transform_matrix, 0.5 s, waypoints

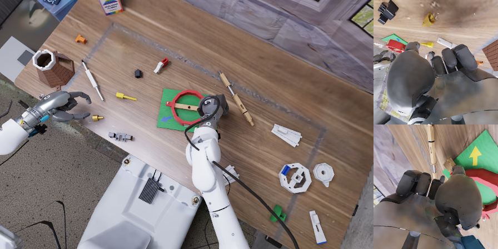R 595 -105 83, 27 -32 -91, -94 -31 -17, 34, tips -38 -145 237, -36 -187 239, -13 -152 139, 9 -147 136, 26 -157 126. L 370 322 94, 32 -58 -75, 88 48 0, 35, tips -37 137 239, -36 180 238, -12 143 142, 9 141 144, 23 151 131. Camera 318 -134 956, 20 11 -97, 48 -88 0
right matrix: 0.230 -0.935 0.269 0.595 -0.897 -0.311 -0.315 -0.105 0.379 -0.169 -0.910 0.083; gripper: 0.034; thumb: -0.038 -0.145 0.237; index: -0.036 -0.187 0.239; middle: -0.013 -0.152 0.139; ring: 0.009 -0.147 0.136; little: 0.026 -0.157 0.126
left matrix: -0.358 0.877 0.320 0.370 0.659 0.480 -0.579 0.322 -0.661 0.004 -0.750 0.094; gripper: 0.035; thumb: -0.037 0.137 0.239; index: -0.036 0.180 0.238; middle: -0.012 0.143 0.142; ring: 0.009 0.141 0.144; little: 0.023 0.151 0.131

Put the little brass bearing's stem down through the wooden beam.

right matrix: 0.229 -0.935 0.270 0.595 -0.897 -0.311 -0.315 -0.105 0.379 -0.170 -0.910 0.082; gripper: 0.036
left matrix: -0.364 0.878 0.310 0.338 0.672 0.479 -0.566 0.356 -0.645 0.002 -0.764 0.080; gripper: 0.038
